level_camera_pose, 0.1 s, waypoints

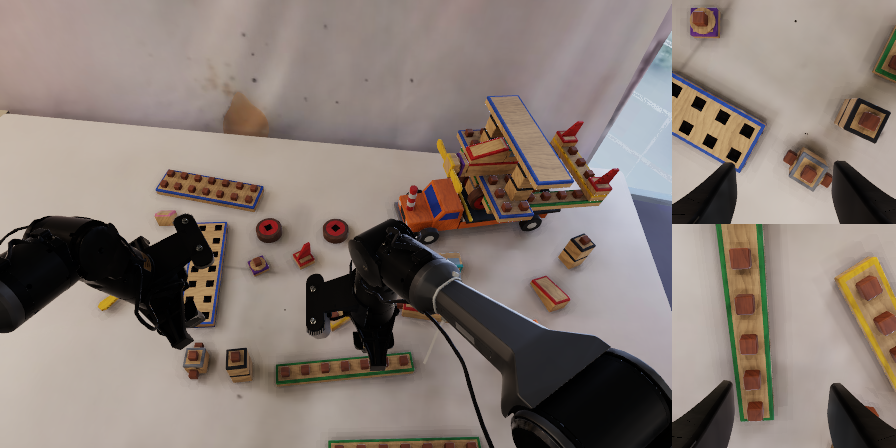R 48 636 286, -1 100 2, -4 -2 100, 49. L -211 572 298, 20 95 22, 52 9 -85, 53. Camera 733, 0 79 61, 100 0 0
R512659322499600502496498600049 L447643325520595522552509415053

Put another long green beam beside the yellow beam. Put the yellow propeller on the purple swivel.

R507661318499600500493500600050 L442644330520595522557508418053
